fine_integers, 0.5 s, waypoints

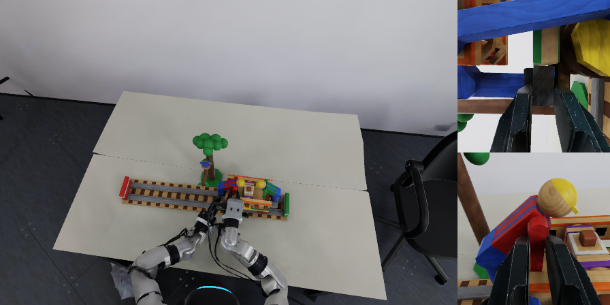R 406 -22 171, 99 -2 -12, -3 -100 -8, 11. L 405 31 74, 89 -45 0, 0 -1 -100, 16. Camera 49 -21 1073, 49 3 -87, 9 -100 1
40601,-2210,17135,-23205,1103,-20536,1147,40500,3095,7417,-9622,15397,-15486,1619

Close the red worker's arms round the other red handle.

40599,-1857,17531,-23526,375,-20828,758,40503,3099,7418,-9625,15401,-15484,1400
